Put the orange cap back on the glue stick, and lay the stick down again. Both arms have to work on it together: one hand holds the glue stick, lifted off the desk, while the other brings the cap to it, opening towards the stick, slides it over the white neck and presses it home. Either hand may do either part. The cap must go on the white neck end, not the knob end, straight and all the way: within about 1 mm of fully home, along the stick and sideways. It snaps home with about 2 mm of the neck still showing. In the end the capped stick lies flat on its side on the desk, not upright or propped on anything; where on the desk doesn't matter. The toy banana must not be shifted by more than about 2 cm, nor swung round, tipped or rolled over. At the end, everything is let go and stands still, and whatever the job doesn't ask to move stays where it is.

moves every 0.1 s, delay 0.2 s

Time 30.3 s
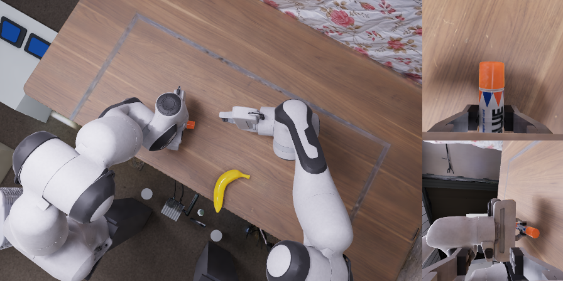C583 R509803306403518513518598498044e555721203 L471841307501600498487498401026e426699256

R499499494 L501511503503499501490
R498500495 L501511504503499501490
R498501496 L501511503502499502490
R499501498 L501509503502499502490
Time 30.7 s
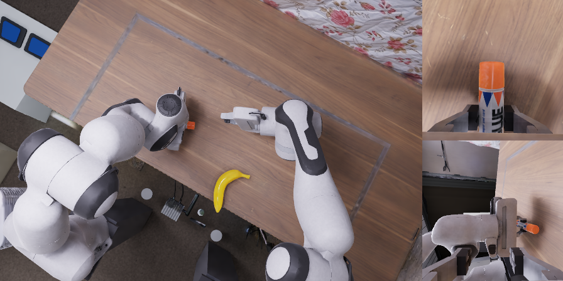C583 R510802305403522511522598497044e554720202 L471844307501600498488498401026e427701258

L501506503502499502490
L501504503503499501490
L501503503503499501490
R499500502 L501503502503499501490
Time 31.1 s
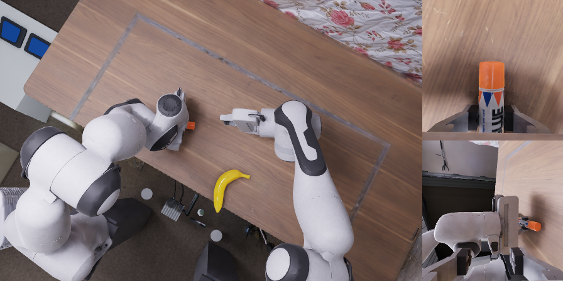C583 R509803304403522511522598496044e554719202 L471846307501600498488498401026e428702259

R499500502 L501503502
L501503501
L501502500
hold
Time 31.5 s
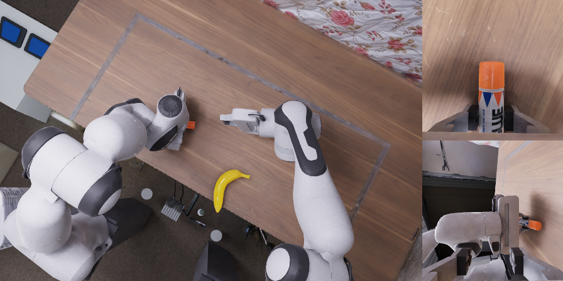C583 R509802304403522511521598497044e554719202 L472846307500600500488500401026e429703259

hold
hold
hold
hold
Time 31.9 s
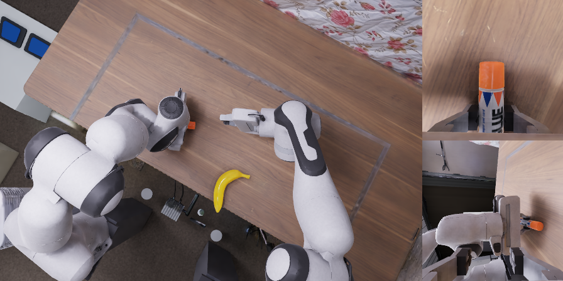C583 R509802304403522511522598497044e554719202 L472846308500600501489501401026e429703258

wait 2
L500497500
L500494500
L500494500
L499494500
L499494499499500501525
L499495499499500501525
L498495498499500501524
L498495498499500501505
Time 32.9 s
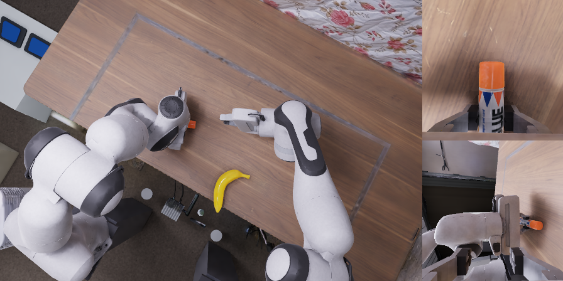C583 R509802304403522511522598497044e554719202 L472846308500600501489501401036e429703258

L498495498
L498495498
L499495499
L499493499
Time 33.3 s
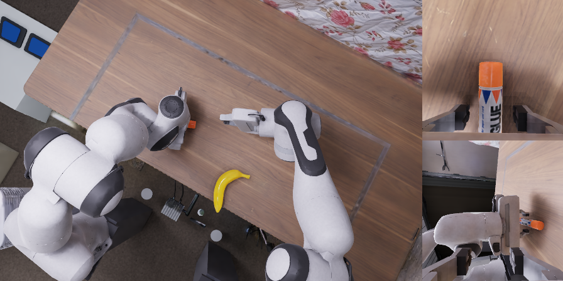C583 R509802304403522511522598497044e554719202 L472846308500600500488500401051e429703258

L499492498
L499483498
L498475497
L498465497
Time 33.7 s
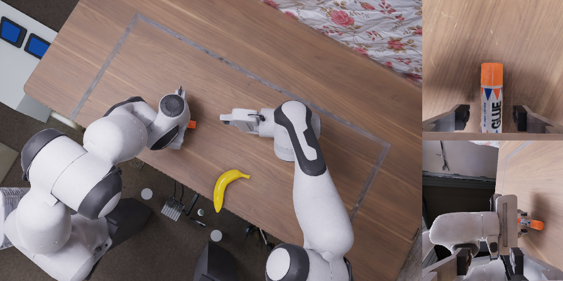C583 R509803304403522511522598497044e554720202 L472844308499600500488500401051e428701257

L498457495
L497456494
L497459493
L496470492
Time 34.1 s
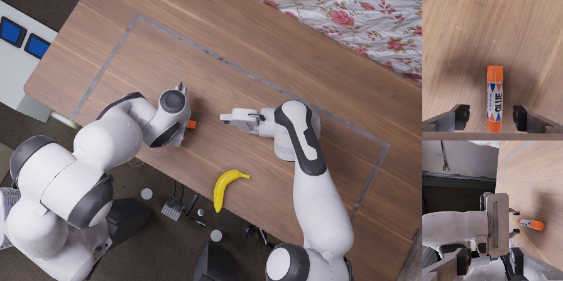C583 R509803304403522511521598497044e554720202 L473834309499600500488500401051e425697252

L496480492
L497491493
L498499494
L498503494
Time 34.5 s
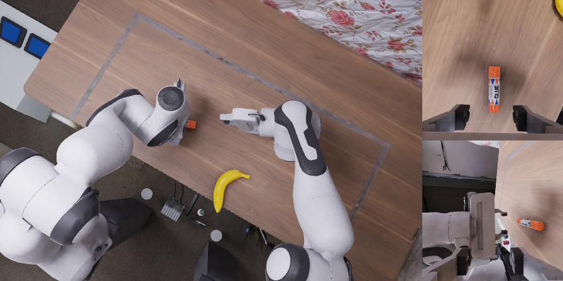C583 R509803304403522511521598497044e554720202 L472823309498600501488501401051e420691246

L499504495
L499504495
L500503496
L500503496
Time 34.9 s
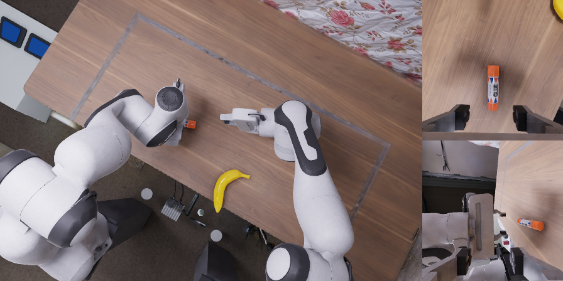C583 R509803304403522511521598497044e554720202 L472823309498600501488501401051e419691245

L501502498
hold
hold
hold
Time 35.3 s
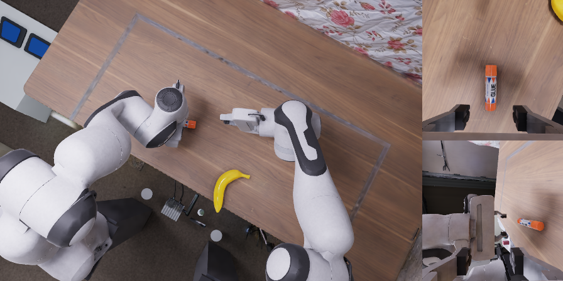C583 R509803304403522511521598497044e554720202 L471824307498600500489500401051e419691245

hold
hold
hold
hold
